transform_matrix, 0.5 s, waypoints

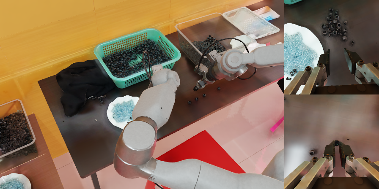R 602 -78 46, 41 9 -91, 21 -98 0, 12. L 626 140 59, 41 -14 -90, -31 -95 0, 27. Camera -50 591 1031, 57 -33 -75, -50 -87 0
right matrix: 0.885 0.211 0.414 0.602 0.192 -0.977 0.088 -0.078 0.424 0.002 -0.906 0.046; gripper: 0.012
left matrix: 0.856 -0.315 0.411 0.626 -0.283 -0.949 -0.138 0.140 0.433 0.002 -0.901 0.059; gripper: 0.027

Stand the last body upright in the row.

right matrix: 0.883 0.219 0.416 0.581 0.199 -0.976 0.092 -0.126 0.426 0.001 -0.905 0.042; gripper: 0.005
left matrix: 0.807 -0.452 0.380 0.631 -0.411 -0.892 -0.188 0.110 0.424 -0.004 -0.906 0.051
